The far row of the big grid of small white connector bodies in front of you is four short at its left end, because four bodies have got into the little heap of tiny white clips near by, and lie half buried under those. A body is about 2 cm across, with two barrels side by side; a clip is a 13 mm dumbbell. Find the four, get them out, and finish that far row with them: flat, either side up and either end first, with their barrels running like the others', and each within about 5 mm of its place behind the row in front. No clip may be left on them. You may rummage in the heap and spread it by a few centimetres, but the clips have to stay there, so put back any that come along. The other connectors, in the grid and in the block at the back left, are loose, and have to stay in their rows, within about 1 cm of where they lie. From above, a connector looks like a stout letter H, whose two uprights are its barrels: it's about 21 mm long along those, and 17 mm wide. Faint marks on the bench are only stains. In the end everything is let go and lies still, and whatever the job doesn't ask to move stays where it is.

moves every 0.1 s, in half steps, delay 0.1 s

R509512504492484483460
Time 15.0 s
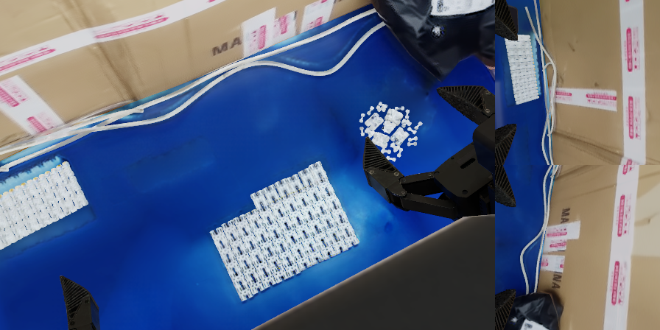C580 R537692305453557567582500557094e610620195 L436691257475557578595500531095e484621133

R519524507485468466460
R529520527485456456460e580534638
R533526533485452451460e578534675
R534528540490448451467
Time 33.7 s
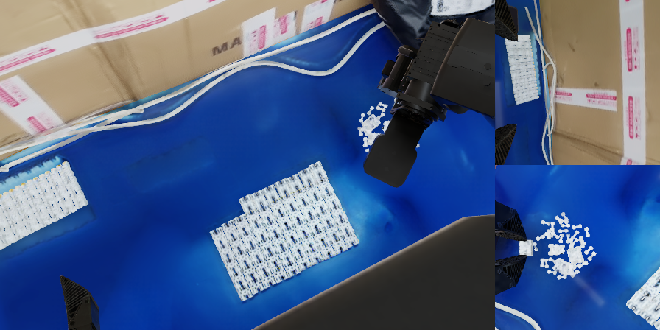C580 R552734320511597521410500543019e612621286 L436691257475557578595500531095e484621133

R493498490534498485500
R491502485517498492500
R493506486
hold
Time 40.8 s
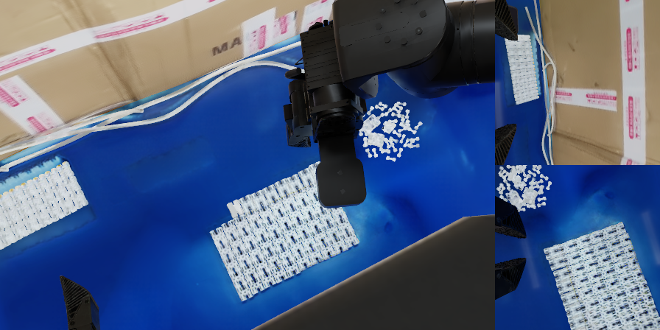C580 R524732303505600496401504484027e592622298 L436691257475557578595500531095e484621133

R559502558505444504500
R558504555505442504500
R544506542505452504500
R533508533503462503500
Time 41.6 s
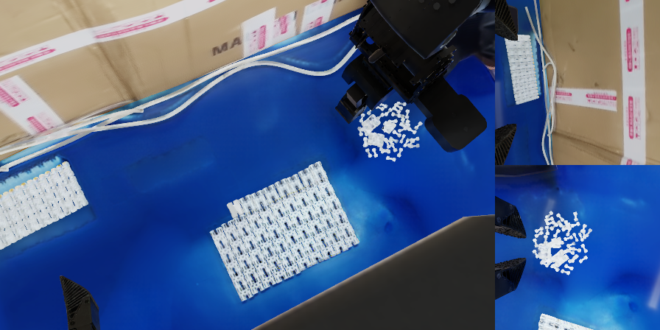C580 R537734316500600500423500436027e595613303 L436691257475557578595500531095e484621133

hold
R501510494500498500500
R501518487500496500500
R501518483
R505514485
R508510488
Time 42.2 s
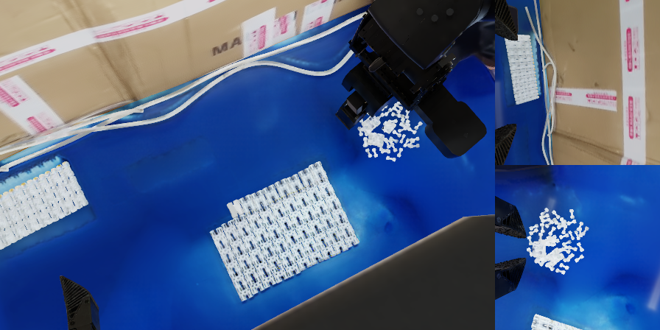C580 R538736314500600500424500435027e595614303 L436691257475557578595500531095e484621133

R507506490
R509504491
R509502489
R513502486
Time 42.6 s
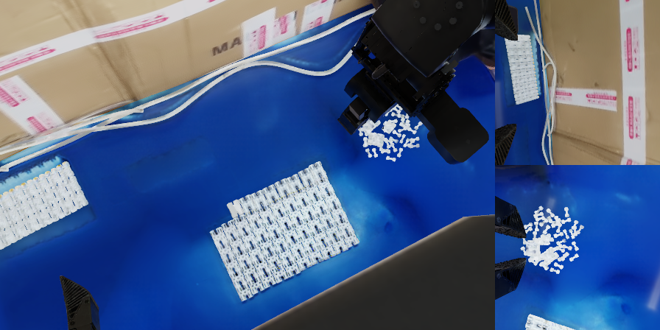C580 R538737312499600500424500435027e595614302 L436691257475557578595500531095e484621133

R511502490
R507502494
R504502495
R503500497501500498487
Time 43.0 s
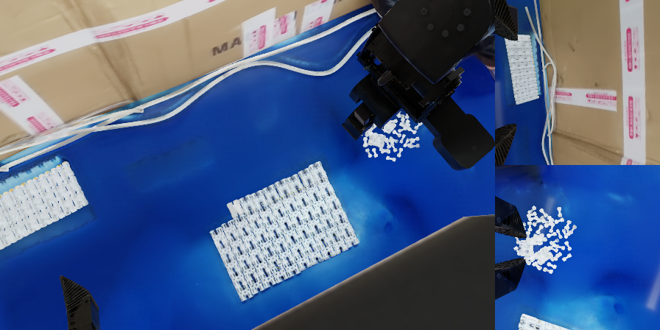C580 R540737311499600500424500435027e597614302 L436691257475557578595500531095e484621133

R503500497501500498487
R501502498498500499489
R501502498498500499495
R501502498500500500495
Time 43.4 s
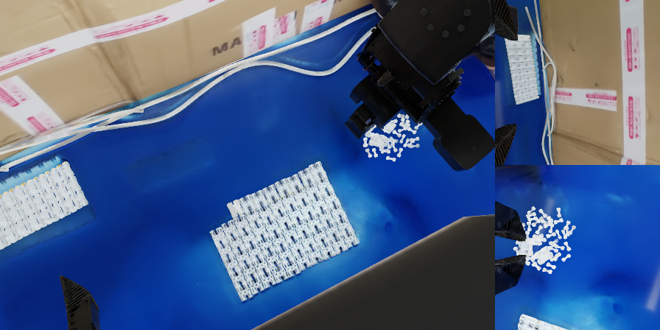C580 R540737311500600500424500435019e597614302 L436691257475557578595500531095e484621133

R501502498500500500495
R501502498500500500505
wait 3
R499494502
R495488506
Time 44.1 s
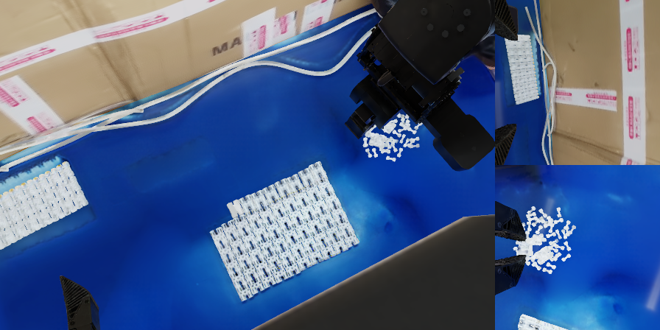C580 R540737311500600500424500435019e597614302 L436691257475557578595500531095e484621133

R491486511509500509500
R485486517517500515500
R495490506519500515500
R495492506523500522500
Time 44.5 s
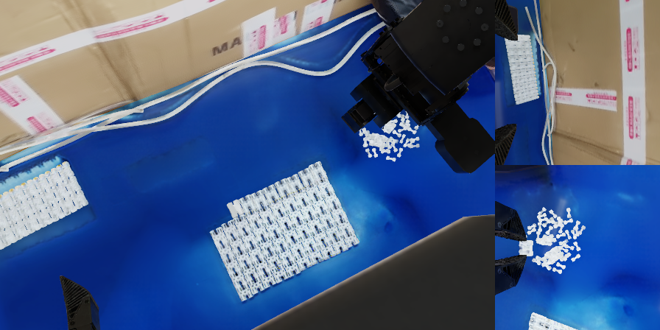C580 R538735314493599508425500434019e602613300 L436691257475557578595500531095e484621133

R496494505526500525500
R503498497527500523500
R504498491527500523500
R509502486514500513500
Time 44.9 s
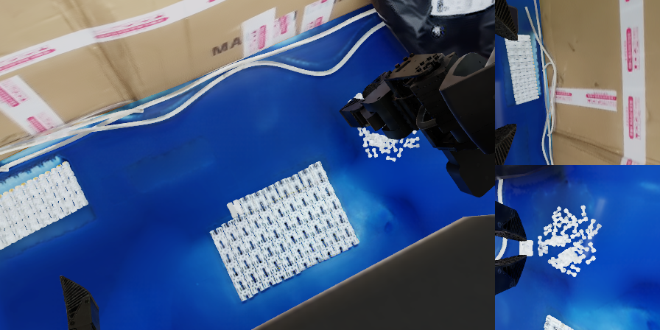C580 R535733317475593529425501434019e611612295 L436691257475557578595500531095e484621133

R514506484
hold
hold
hold
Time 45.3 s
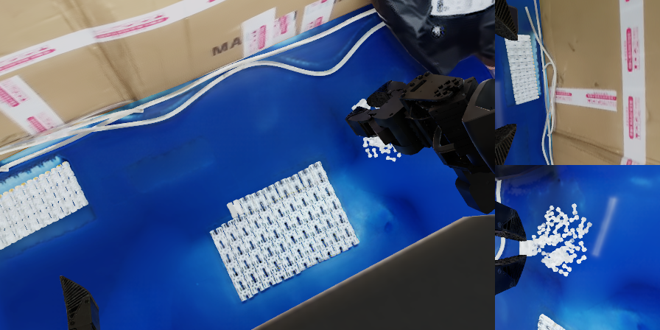C580 R536734315473591532425500434019e614612292 L436691257475557578595500531095e484621133

hold
R487490494494520499500
R478484485487540499500
R452482471485552500500
R441488460483556499500
R430492450480558500500
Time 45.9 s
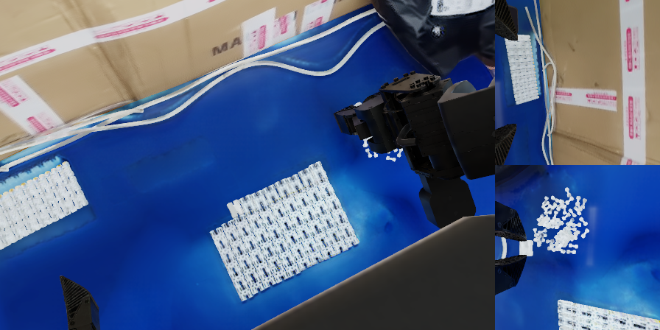C580 R533731312485594531408498460019e610616292 L436691257475557578595500531095e484621133

R433496449481558498500
R433498449481558498500
R433500449480558500500
R432502451480558500500e433568460
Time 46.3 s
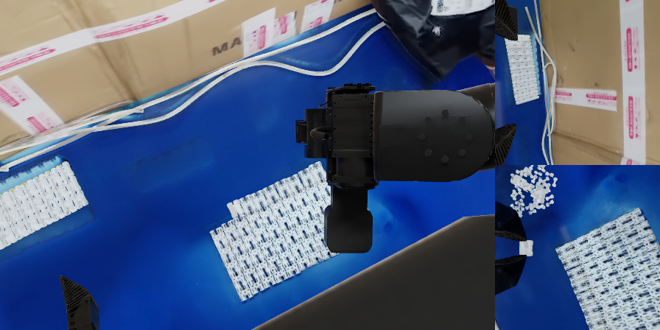C580 R522730304499597523400498503019e599628289 L436691257475557578595500531095e484621133

R434502452481558498500e426566455
R435504446481560498500
R433504445480560500500
R432504447480560500500
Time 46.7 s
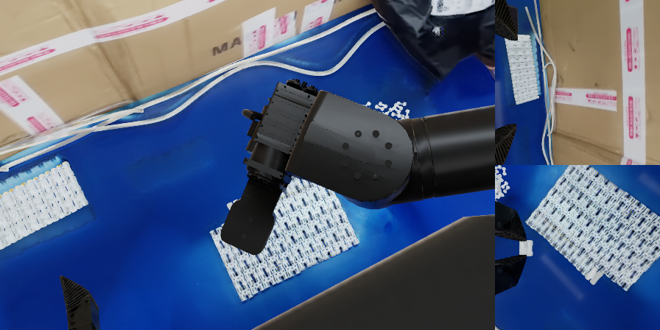C580 R510730296508599509411503545019e585639282 L436691257475557578595500531095e484621133

R434504452481560498500
R432506451479560497500
R433506449478560499500
R448508460483550499500
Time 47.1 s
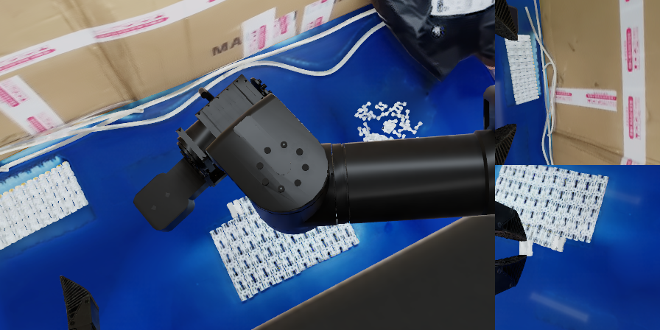C580 R499731288511599492439513578019e568645274 L436691257475557578595500531095e484621133

R461510469487540499500e445498490
R479506484492520498500e470494504
R489498499
R497498501
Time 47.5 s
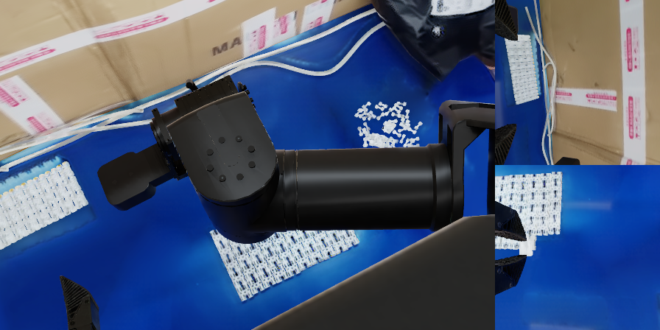C580 R493733283509598483458519589019e558646271 L436691257475557578595500531095e484621133

hold
hold
R487502490
R479506479
R480510477
